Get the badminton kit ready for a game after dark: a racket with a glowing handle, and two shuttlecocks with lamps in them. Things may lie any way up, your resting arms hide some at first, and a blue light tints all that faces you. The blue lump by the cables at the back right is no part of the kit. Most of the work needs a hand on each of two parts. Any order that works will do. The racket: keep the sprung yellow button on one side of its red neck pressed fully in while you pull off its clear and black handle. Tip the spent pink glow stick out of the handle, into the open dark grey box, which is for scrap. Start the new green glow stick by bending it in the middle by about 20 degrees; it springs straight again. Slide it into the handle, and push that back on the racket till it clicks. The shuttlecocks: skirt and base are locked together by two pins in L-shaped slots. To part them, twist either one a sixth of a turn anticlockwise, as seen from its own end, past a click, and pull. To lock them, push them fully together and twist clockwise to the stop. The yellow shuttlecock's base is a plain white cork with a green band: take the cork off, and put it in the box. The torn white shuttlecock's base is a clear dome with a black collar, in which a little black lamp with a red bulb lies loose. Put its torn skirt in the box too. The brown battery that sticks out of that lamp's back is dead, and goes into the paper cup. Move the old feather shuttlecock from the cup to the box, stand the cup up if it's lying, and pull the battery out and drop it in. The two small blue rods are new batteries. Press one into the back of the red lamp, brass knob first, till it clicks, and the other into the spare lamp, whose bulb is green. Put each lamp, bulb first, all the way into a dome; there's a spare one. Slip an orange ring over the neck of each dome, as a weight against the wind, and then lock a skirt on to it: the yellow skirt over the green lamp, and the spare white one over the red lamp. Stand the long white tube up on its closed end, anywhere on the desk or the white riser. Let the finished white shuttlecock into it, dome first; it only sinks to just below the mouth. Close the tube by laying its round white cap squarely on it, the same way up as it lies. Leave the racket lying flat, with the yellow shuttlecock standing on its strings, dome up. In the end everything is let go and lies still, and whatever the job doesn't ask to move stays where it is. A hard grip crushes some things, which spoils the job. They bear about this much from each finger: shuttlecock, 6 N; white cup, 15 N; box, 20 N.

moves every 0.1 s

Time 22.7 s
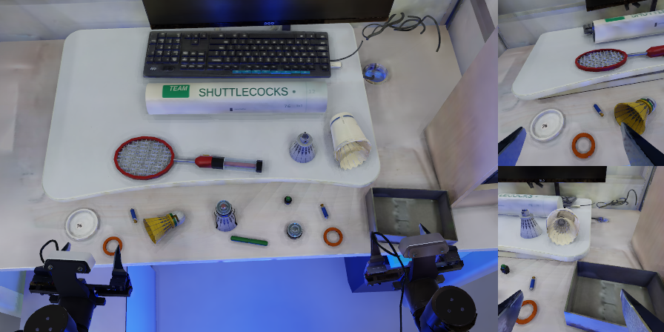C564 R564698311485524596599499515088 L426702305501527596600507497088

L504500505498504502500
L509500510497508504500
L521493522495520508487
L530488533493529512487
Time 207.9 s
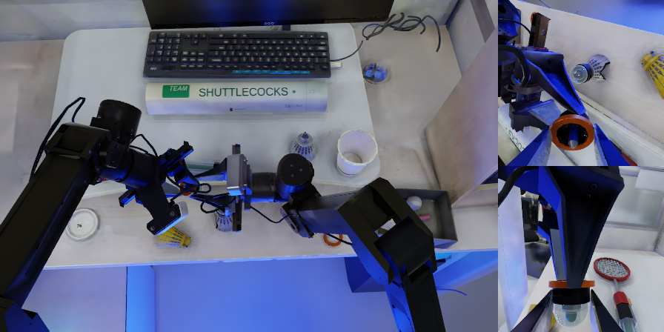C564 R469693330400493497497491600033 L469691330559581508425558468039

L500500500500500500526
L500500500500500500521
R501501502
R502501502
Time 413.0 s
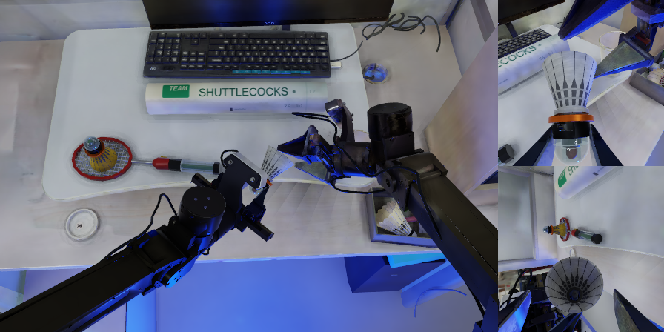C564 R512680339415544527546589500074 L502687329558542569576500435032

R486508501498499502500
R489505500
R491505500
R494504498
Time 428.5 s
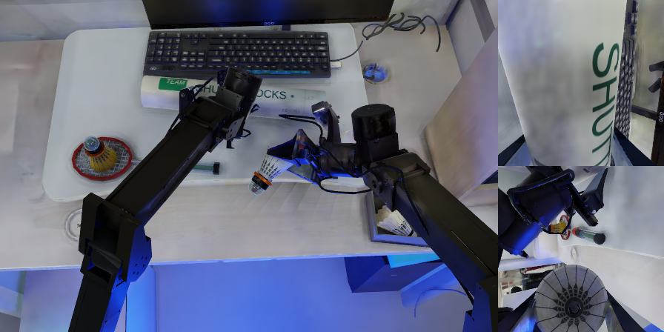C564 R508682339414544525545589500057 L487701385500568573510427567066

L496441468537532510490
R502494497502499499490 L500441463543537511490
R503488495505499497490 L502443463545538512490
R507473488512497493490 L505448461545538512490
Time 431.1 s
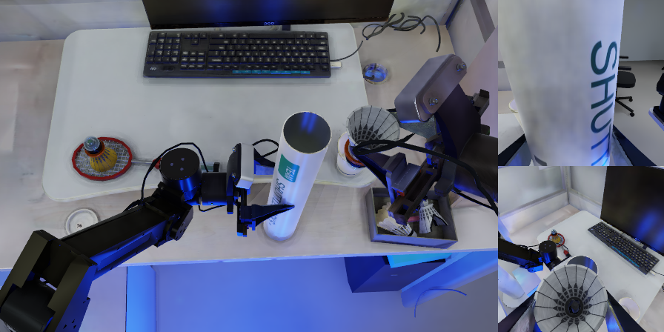C564 R529608310431546556564502577057 L515679323600499501501496400066

R500503501 L498499499
R500503501 L498499499
R501502501 L499498499
R501502501 L499498499
R501502501 L498499499
R500502501 L498499499
R500502501 L499498499
R501502501 L499499499
R501502502 L498499499
R500502501 L498498499
R500502501 L499499499
R501502501 L499499499
R501502501 L499498499
R500502501 L498498499
R500502501 L498499499
R500502501 L499499499
R501502502 L499498499
R501502502 L498498499
R501502501 L498499499
R500502501 L499499499
R500502501 L499498499
R501502501 L498498499
R501502502 L498499499
R500502501 L499498499
R496502506 L501498499502501497490
R492502511 L503499500502501496490
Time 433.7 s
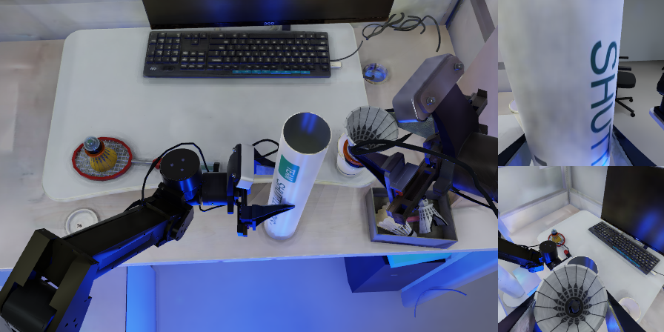C564 R528608311431547555563502577057 L516680323600498501501498400066

R483501523 L504499500502500496490
R476500532 L503500500501500496490
R474502535 L502502500
R476504533 L500503500
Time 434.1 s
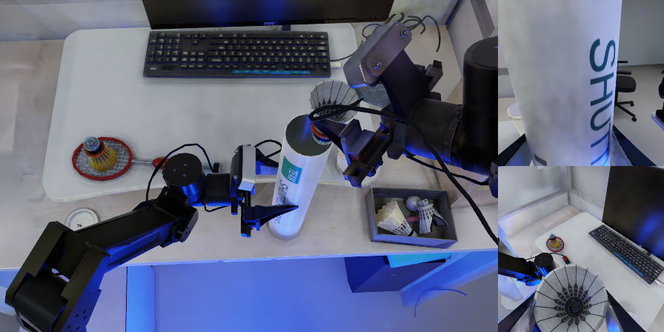C564 R519609320431548555563502578057 L517680323600494500500499400066

R486511521 L499503500
R494519511 L499503500
R499522505502502501490 L499503500
R500521503503502501490 L499503500
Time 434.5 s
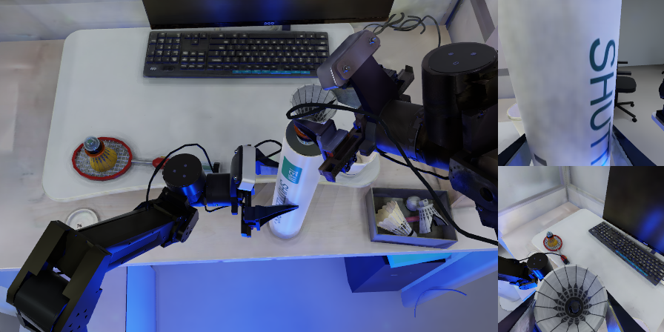C564 R515618324432549554564503577057 L517680323600494500500499400066

R500520503503502501490 L499503500
R500518504503501501490 L499503500
R500515503 L499503500
R500514503 L499502500
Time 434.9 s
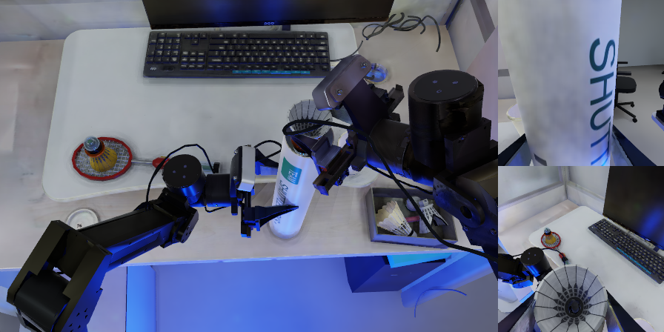C564 R515627324432548555564502577057 L517680323600493500500499400066

R500512502 L499502500
R500510502 L500502501
R500504502 L500502501
L499502501
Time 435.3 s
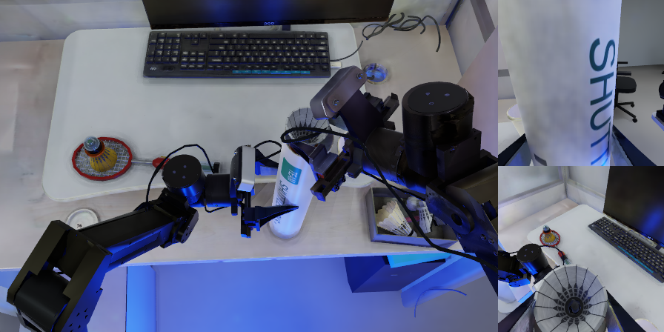C564 R515630325432547555564502577057 L517680323600493500500499400066

R501498501 L500502501
L500502501
L499502501
L499502501
L500502501
L500502501
L499502501
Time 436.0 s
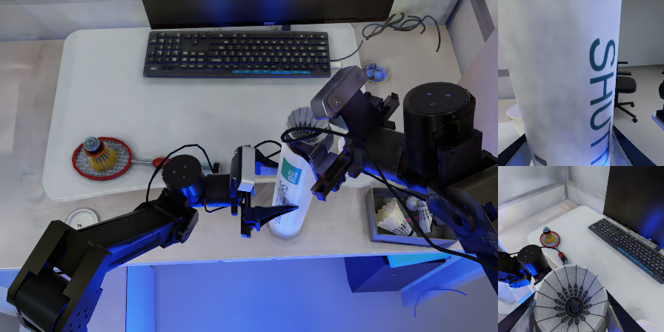C564 R515630325431547556564502577057 L517680323600493500500499400066

L499502501
L500502501
L500502501
L500502501
L499502501
L499502501
R501500498 L500502501
R502501495 L500502501
R502500496500500500515 L499502501
R501500498500500500515 L499502501
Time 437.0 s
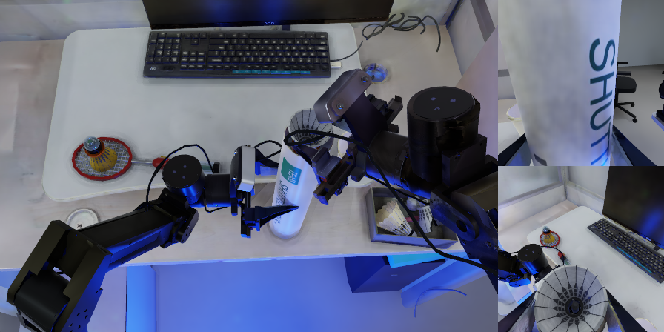C564 R516630324431546556564501577063 L517680323600493500500499400066

R500501500499500499512 L500502501
L500502501
R500502499 L499502501
R500503499 L500502501
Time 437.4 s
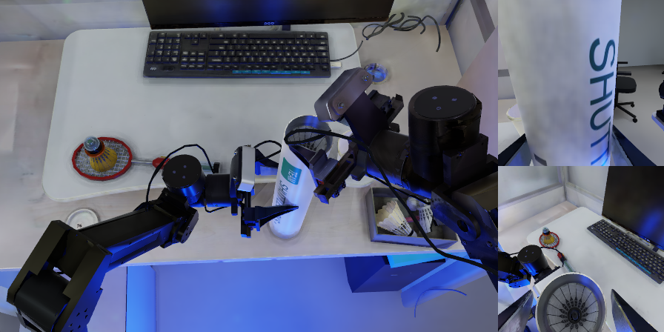C564 R516629324432546557564501577070 L517680323600493500500499400066

R500503499 L500502501
R500503500 L500502500
R500504500 L499502501
R502501498 L500502501
R504497496 L500502501
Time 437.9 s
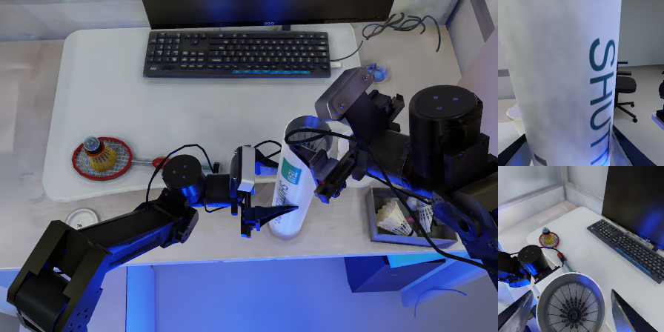C564 R516628324432546557564501576070 L517680323600493500500499400066

R509490492 L499502501
R512486489 L500502501
R510489489 L500502501
R506495491 L499502501
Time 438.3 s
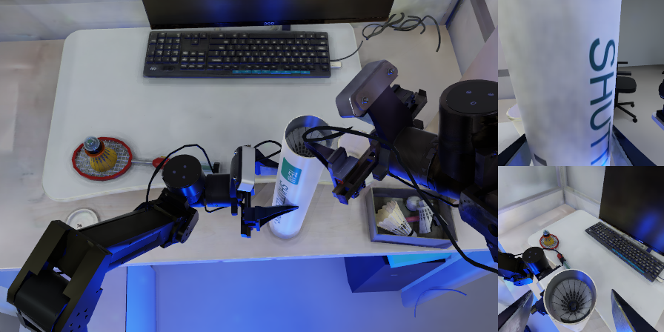C564 R520622321432545558565500576070 L517680323600493500500499400066

R503501495497499499500 L500502501
R500503498 L500502501
R499504499 L499502501
R499504498 L499502501
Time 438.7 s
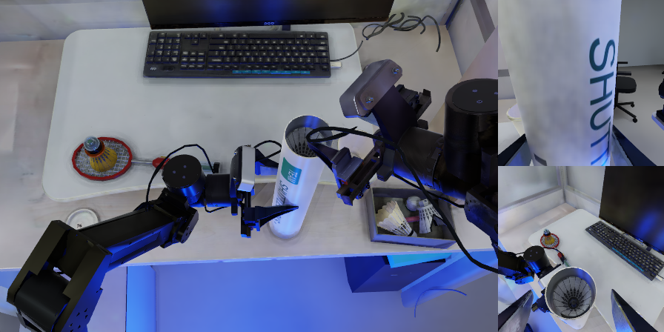C564 R521622320432546558565501576070 L517680323600493500500500400066

R499504498 L500502501
R499504498 L500502501
R499504498 L500502501
R500504498 L500502501
R500503499 L499502501
R499502499 L499502501
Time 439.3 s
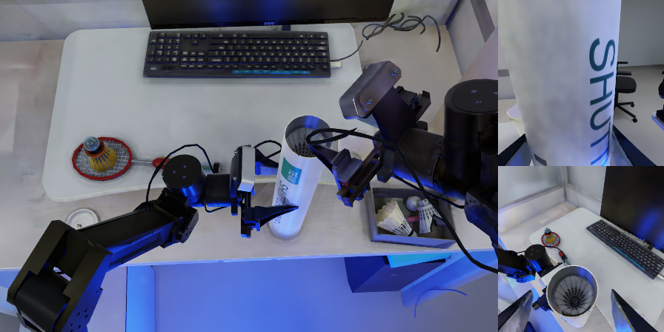C564 R521622320432547557565501576070 L517680323600493500500500400066

L499502501
L499502500
L499502501
L500502501
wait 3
L499502500
hold
R505500500 L500502501500500501514
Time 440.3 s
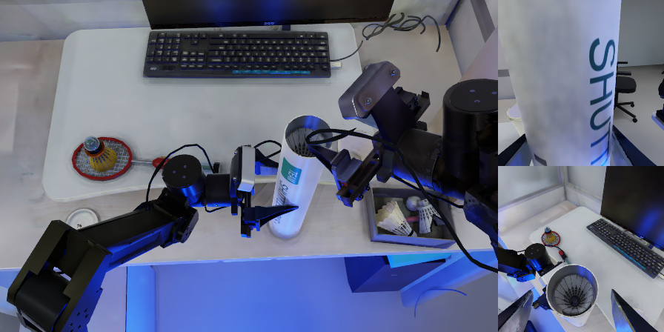C564 R521623320432547556564502576070 L517680323600493500500500400066

R510501499 L500502500500500501512
R523502496 L499502500500500501521
R532503493 L499495499502500499512
R538504491 L500493499503500498506
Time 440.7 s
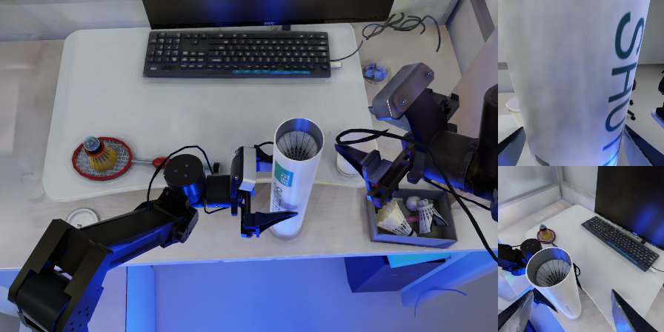C564 R531623320433547558566502575070 L517682324600496501501496400087

R539506490 L500493498503501498500
R537507490500497499500 L493492498503501498500
R534506490500497499500 L486492498503501498500
R523503492500497500500 L477491498503501498500
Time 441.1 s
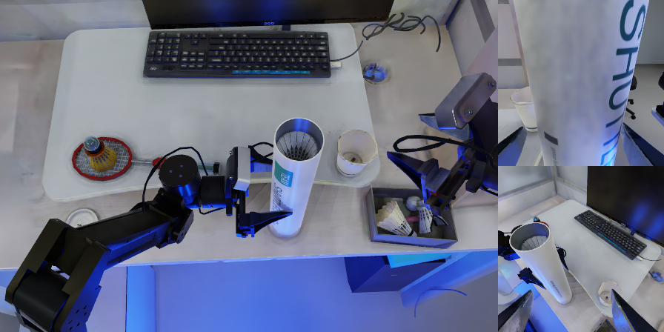C564 R547625318434547558567501575070 L514684325600497503502495400087

R514502493500496501500 L472488497504502497500
R505501495500497501500 L470489496504501498500
R500501497 L470491496504501498500
R498500498 L464498496505495502500
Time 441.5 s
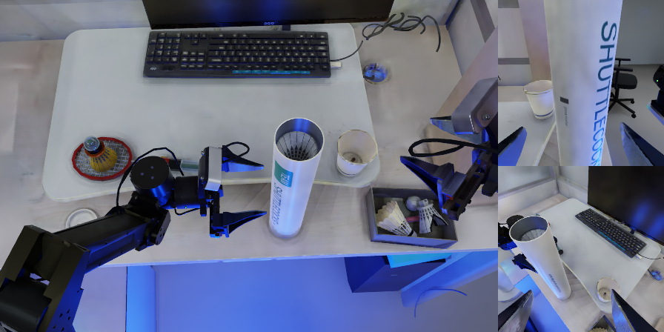C564 R549625317433547557565501576070 L502684324600497505505495400087

R498499498 L457505495505490505500
R498499498 L446513496505484510500
R498499498 L438520498504481513500
R498500498 L434523498503481515500
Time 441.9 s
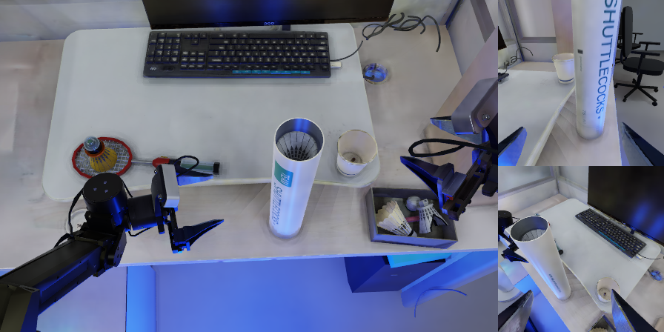C564 R549625317432547557565501576070 L479691323596511527528498404087

R498500498 L434525497502482515500
L434525496500484514500
L435526495499485513500
L435525494498487512500
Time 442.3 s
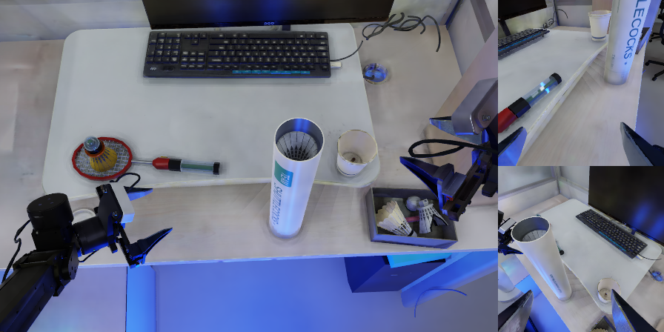C564 R549625317432547557564501576070 L452702321582530549551501414087

L435524494498489511500
L436522494498492509500
L437522494498493507500
L437521494498493504500
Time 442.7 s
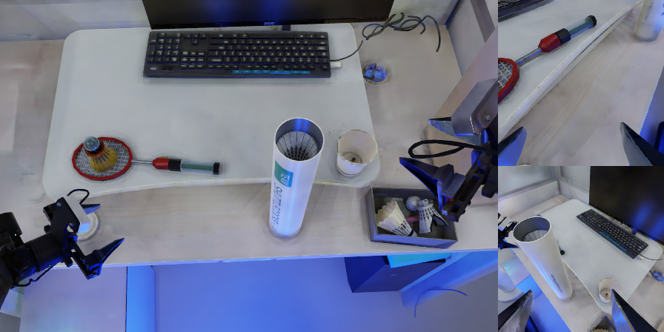C564 R549625317432547556564502577070 L426713318569544558564500423087

L437520495499494503500
L445517496500495501500
L452514497501496500500
L467508499502497500500
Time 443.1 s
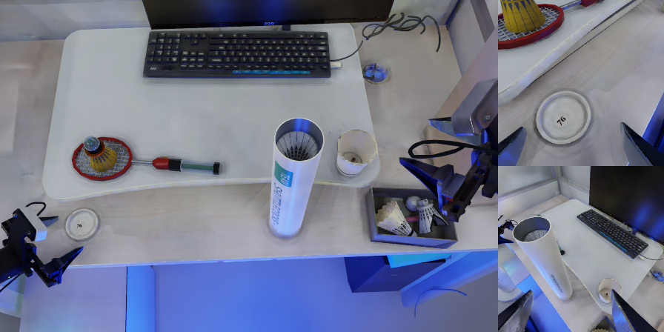C564 R549625317432547556564502577070 L404721316563547562571497430087

L480503500
L492499501
L498497502
L500495502
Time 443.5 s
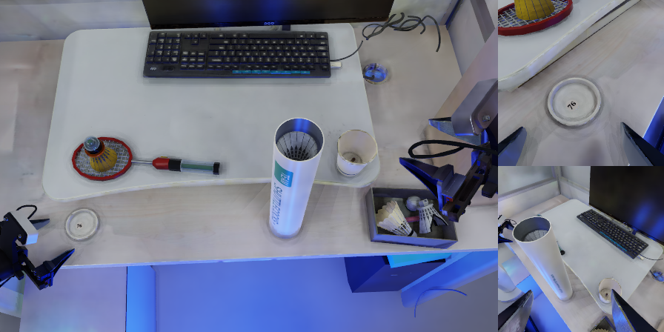C564 R549625317432547556564502577070 L401723316563547562571498429087

L500495503
L500495503
L500495503
L500495503
L500495503
L500495503
L500495502
L500496502
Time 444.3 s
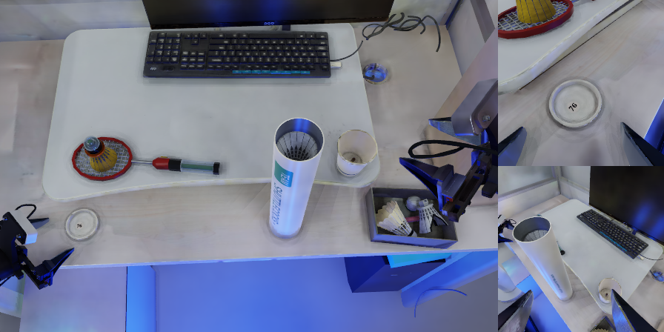C564 R549625317432547556564502577070 L400722316563547562571499429087

L500498501
hold
L500498501
L500498501
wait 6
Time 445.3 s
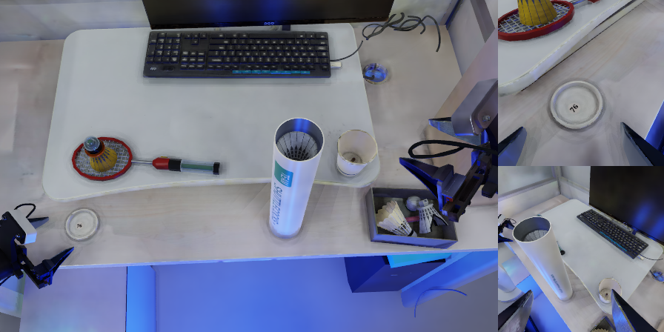C564 R549625317432547556564502577070 L400722316563546563571500430087

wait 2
L504502503
L507505505
L513509510
L517512515
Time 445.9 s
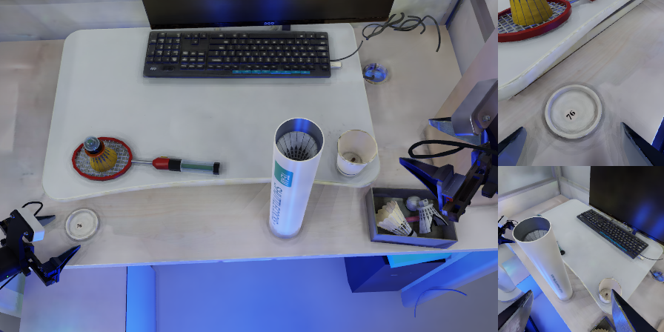C564 R549625317432547556564502577070 L404724319563546562571500429087

L515511515
L510509513
L507508509
L505507507
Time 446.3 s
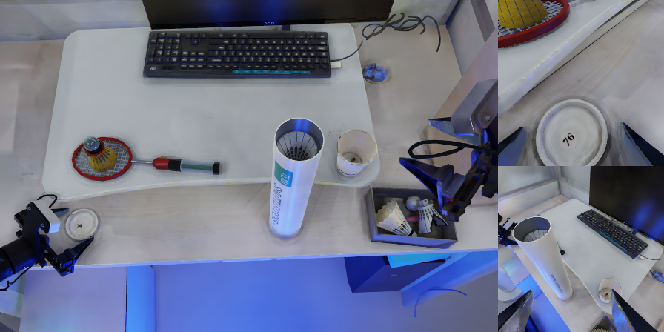C564 R549625317432547556564502577070 L408726323563545563571500429087

L502506503
L499505500
L499505499
L499505499
L499505499
L499505499
L499505499
L499505499
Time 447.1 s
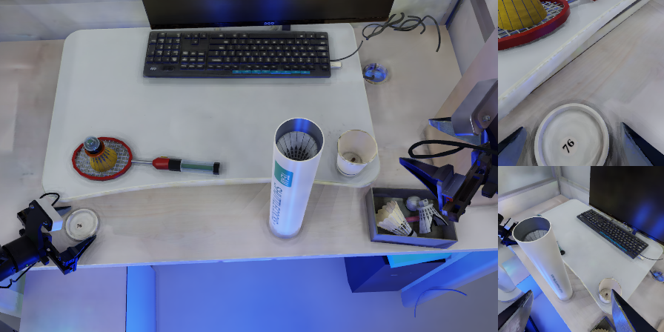C564 R549625317432547556564502577070 L409727324563545563571500429087

L499505499
L499504499
L499503499
L499503499
L499503499
L499503499
L500503499
L500503499
L499503499
L499503499
L499503499
L499504499
L498505499
L498505499
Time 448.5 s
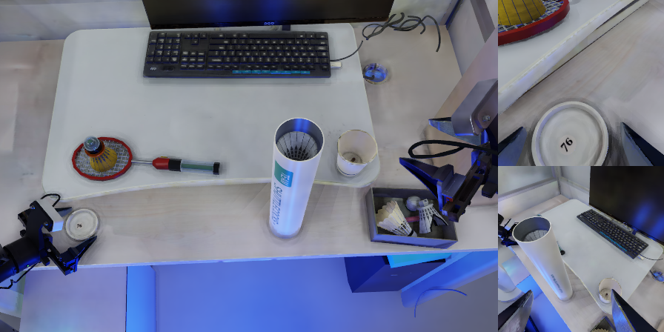C564 R549625317432547556564502577070 L409728324563545563571499429087

L499504500
L498503500
L498502500
L499502499
L499503499
L499503499
L499502499
L499502499
L499503499
L499503499
L499502499
L499502499
L499503499
L499503499
L499503499499499501460
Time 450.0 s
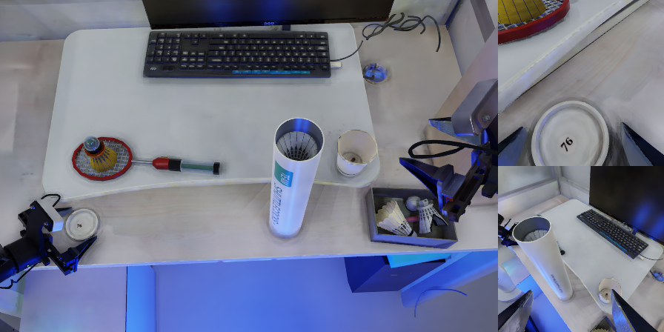C564 R549625317432547556564502577070 L409728324563545563571499429080

L499502499499499501460
L498502500499500501460
L498502500499500501460
L499502500499500501460
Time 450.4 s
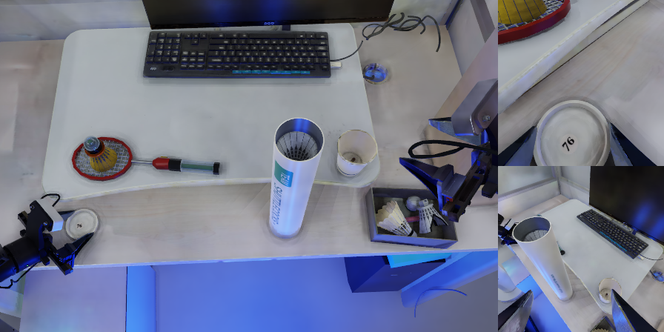C564 R549625317432547556564502577070 L409728324563545563571499430066

L499503499499500501460
L499503499
L499503499
L499503499
L499502499
L499502499
L499502499
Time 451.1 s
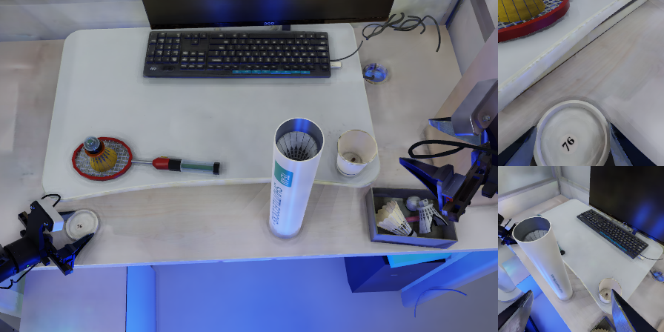C564 R549625317432547556564502577070 L409728324563546563571499429066

hold
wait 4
L499495500
L500488500
L508472496500501500490
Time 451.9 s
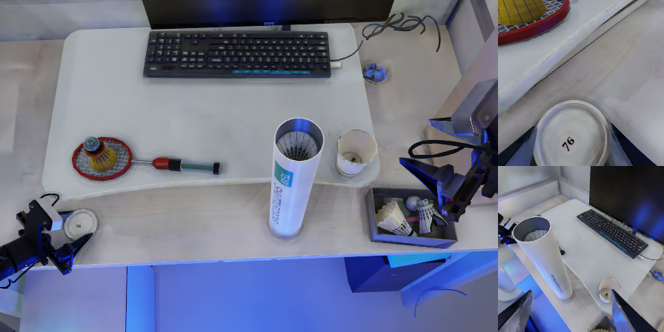C564 R549625317432547556564502577070 L409725323563547562571499430066

L516460492501503499490
L531452484500506499490
L544449477499509498490
L550448475499510498490
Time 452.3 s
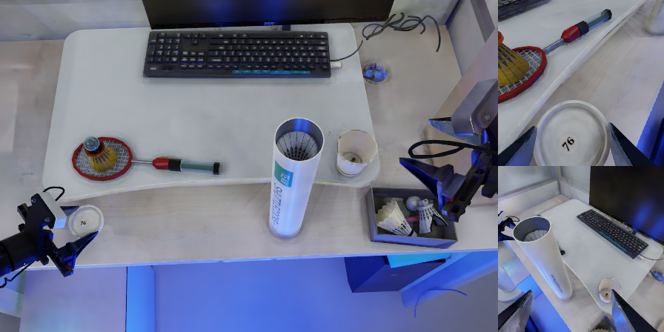C564 R549625317432547556564502577070 L420707318567547558565501424066

L550449475499509498490
L550448478498509498490
L549448480497509498490
L548447484497509498490
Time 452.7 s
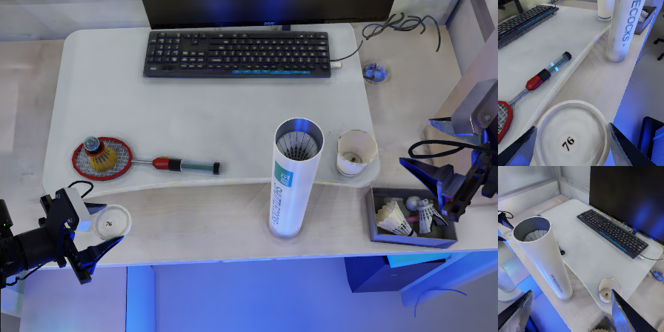C564 R549625317432547556564502577070 L440686311575546548553501415066

L548447486498508498490
L548446491498508499490
L548445495498508499490
L548446499497508499490
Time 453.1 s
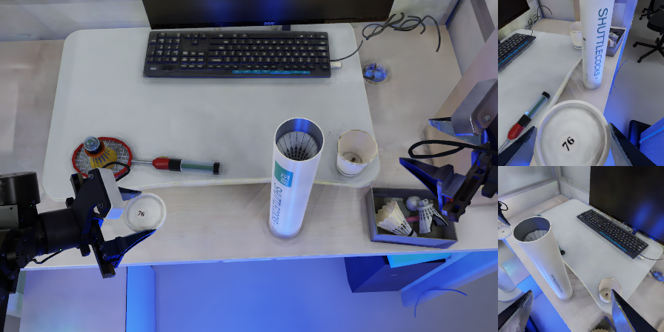C564 R549625317432547556564502577070 L459665309581546537541501409066

L547446502497507499490
L547447506498507499490
L547446508499508499490
L547447511499508499490
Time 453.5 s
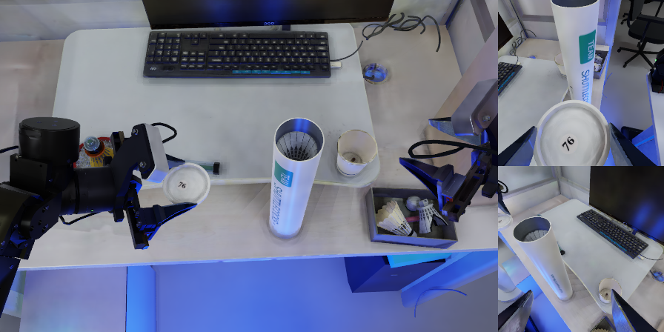C564 R549625317432547556564502577070 L475647311584546527530500405066

L546448512499508500490
L540455511499507500490
L535461509498506500490
L524474505498504500490
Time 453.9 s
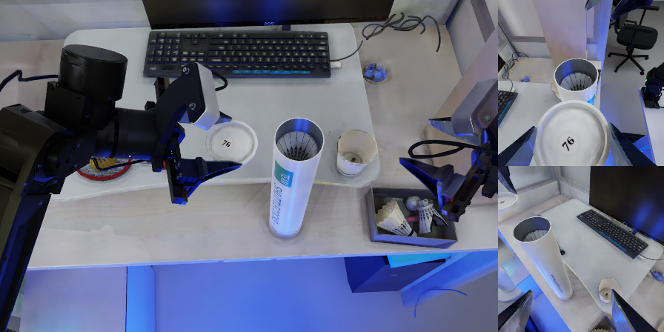C564 R549625317432547556564502577070 L493627318587546517519500402066

L515484502498503500490
L506492500
L502497498
L501497498
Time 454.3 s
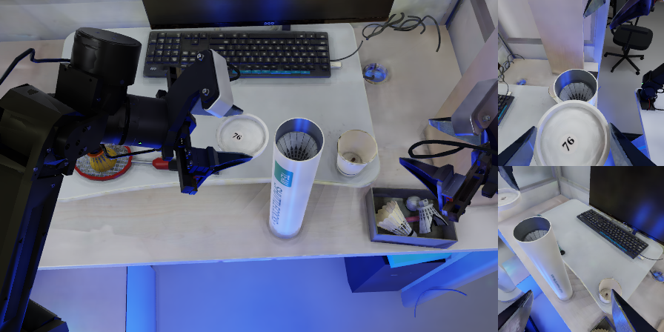C564 R549625317432547556564502577070 L495625319587547515518498402066

L501496499
L501497499
L502497499
L502497499
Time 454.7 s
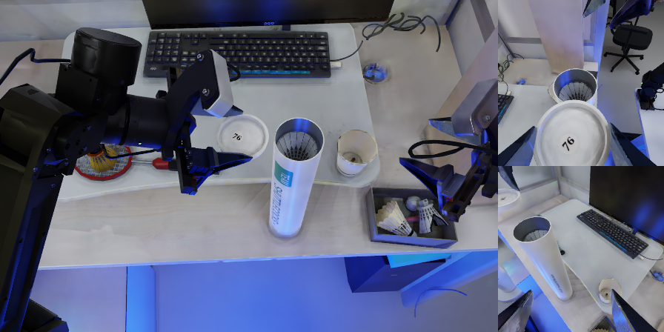C564 R549625317432547556564502577070 L495625319587547515518498402066

L501496499
L501496500
L501496500
L501496499
L501497500
L501497500
L501496499
L501496499
L501496500
L501496500
L501496499
L501496499
L501496500
L501496500
L501496499
L501497499
L501497500
L501496500
L501495499
L501495499
L501495499
L501495499
L501496499
L501496499
L501496500
L501496500
L501496500
L507496500
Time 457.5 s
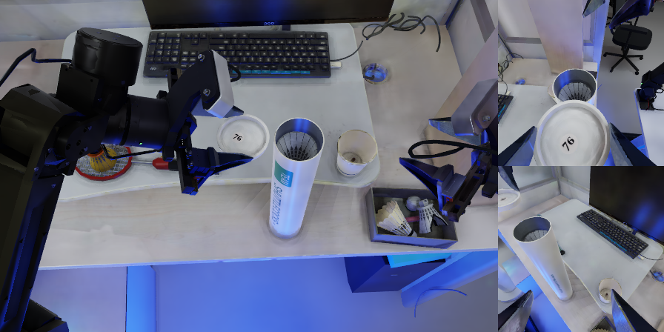C564 R549625317432547556564502577070 L496625319587547514518498402066

L512497501
L524498504
L531499507
L535500506
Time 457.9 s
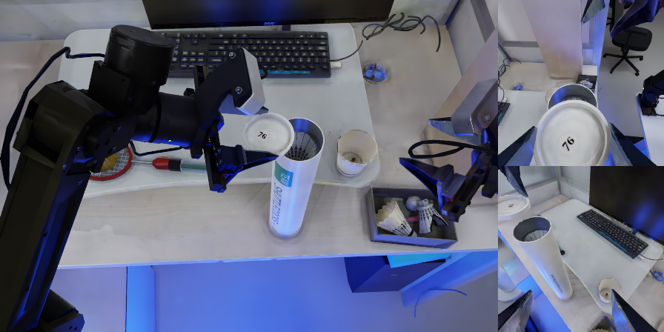C564 R549625317432547556564502577070 L505626320587547514517498401066

L534500506
L525501505
L515504504
L507503504502499498490
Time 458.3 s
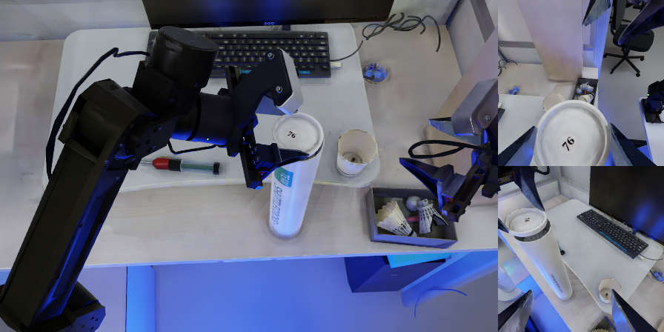C564 R549625317432547556564502577070 L514629321586549513517497401066

L505501502502499497490
L502495500503499497490
L501492500503499497490
L501493500
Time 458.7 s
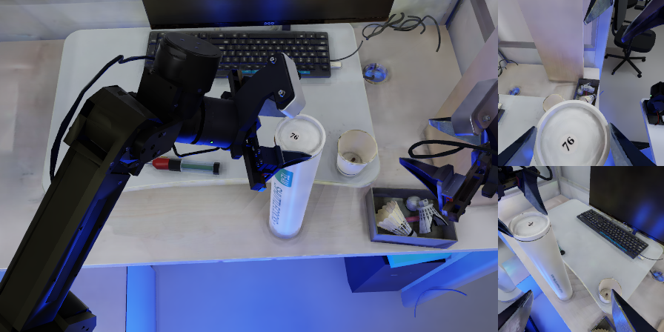C564 R549625317432547556564502577070 L514630322587547515518498402066

L501494500
L500494499
L500494499
L500494499
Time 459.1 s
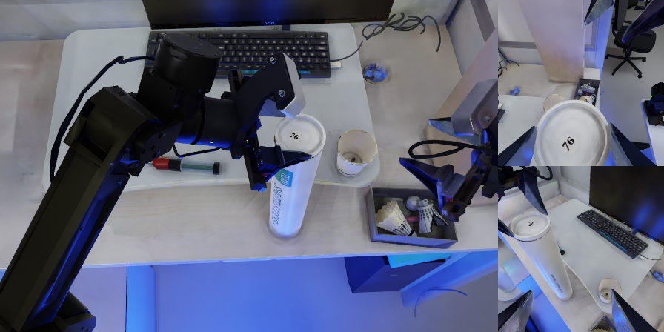C564 R549625317432547556564502577070 L514630322587547515518498402066

L500494500
L500494500
L500494500
L500494500
L500494500
L500494500
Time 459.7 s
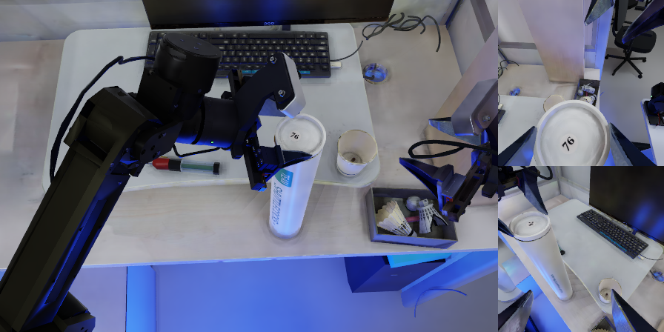C564 R549625317432547556564502577070 L514630322587547515518498402066

L500495499
L500496499
hold
hold
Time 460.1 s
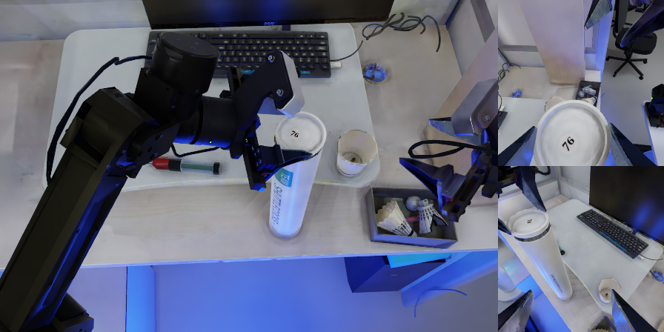C564 R549625317432547556564502577070 L514628322588546516518499402066

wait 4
L500503500
L500505500
L500504501
L500502501
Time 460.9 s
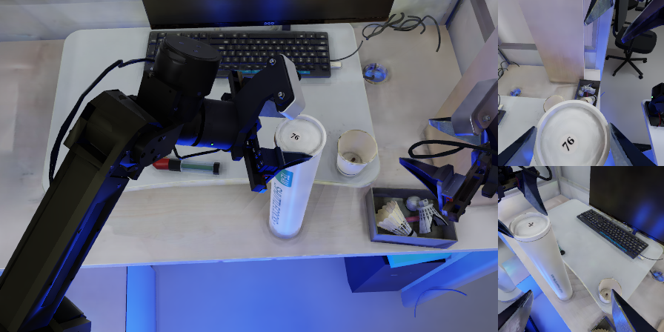C564 R549625317432547556564502577070 L515630322587546515518499402066

L499502500
L499502500
hold
hold
